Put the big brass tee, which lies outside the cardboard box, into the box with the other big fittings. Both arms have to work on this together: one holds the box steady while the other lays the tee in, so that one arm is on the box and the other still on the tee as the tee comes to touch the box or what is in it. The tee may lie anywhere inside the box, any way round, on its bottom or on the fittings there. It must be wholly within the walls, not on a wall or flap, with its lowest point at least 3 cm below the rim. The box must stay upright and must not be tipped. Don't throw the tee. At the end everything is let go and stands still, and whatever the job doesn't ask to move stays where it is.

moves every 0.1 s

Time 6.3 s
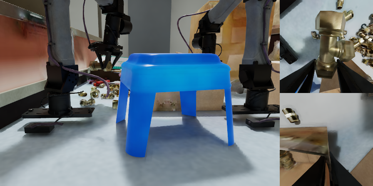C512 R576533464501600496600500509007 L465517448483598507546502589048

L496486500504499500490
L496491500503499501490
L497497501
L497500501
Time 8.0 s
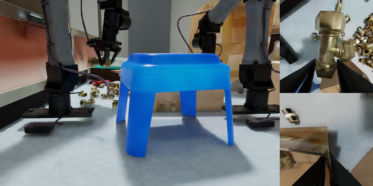C512 R576533464501600496600500508007 L464513448483598510546499589048

L517501499500507500490
L534501498500514500490
L548499498500520499490
L563498498501526498490
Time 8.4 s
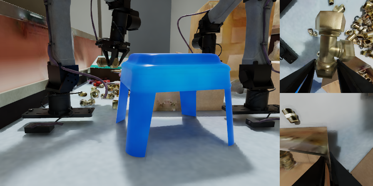C512 R576533464501600496600500508007 L475514447484598513559499581048

L571498497502530498490
L576499496501533498490
L577499496501534499490
L577499497501535499490
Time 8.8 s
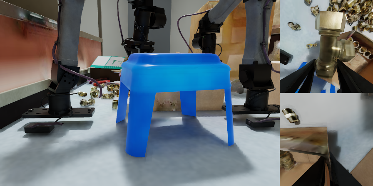C512 R576533464501600496600500508007 L500514446490598518582497557048

L577498496501536499490
L577499496501537499490
L576499495501537499490
L573507493501533500490
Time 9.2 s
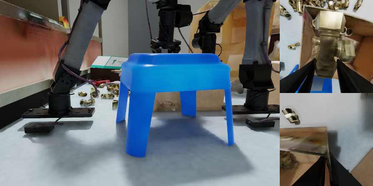C512 R576533464501600496600500508007 L524514445499597523596494529048

L570515492500528501490
L560533491499519502490
L552548492498511502490
L536560494498506502490
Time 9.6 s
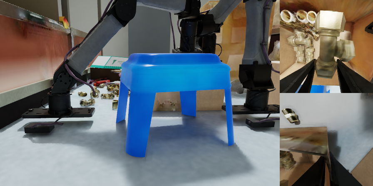C512 R576533464501600496600500508007 L546526443501597522600497507048

L531565497498503501490
L524557499
L518551500499501499490
L512538499
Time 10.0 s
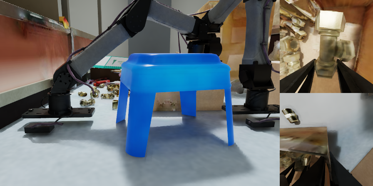C512 R576533464501600496600500508007 L551544442498598521600501505048

L510528499499501498490
L508521498
L507518498499501499490
L505515497
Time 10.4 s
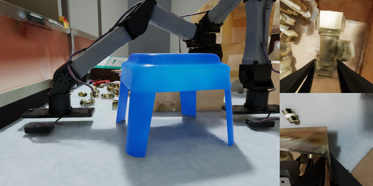C512 R576533464501600496600500508007 L552549443499598521600500505048

L503512497
L504507497
L504504497
L504504497
L504504497
